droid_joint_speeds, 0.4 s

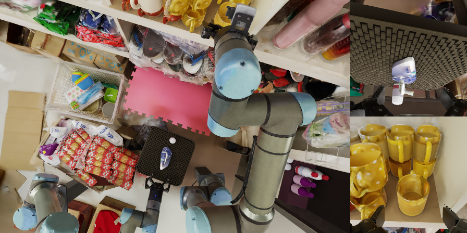R joints 87 -82 52 -104 -101 192, 655 -425 656, 67 -23 -71, -32 -95 0, 88. L joints -23 -51 108 -138 -37 -102, 111 -164 -11, 78 -21 -59, 25 97 -1, 87. Camera 372 -231 1202, 6 -4 -100, -8 -100 4

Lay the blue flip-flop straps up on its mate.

[0.00, 0.00, 0.00, 0.00, 0.00, 0.00, 0.00, -0.01, 0.04, -0.07, 0.04, 0.00, -0.01, 0.00]
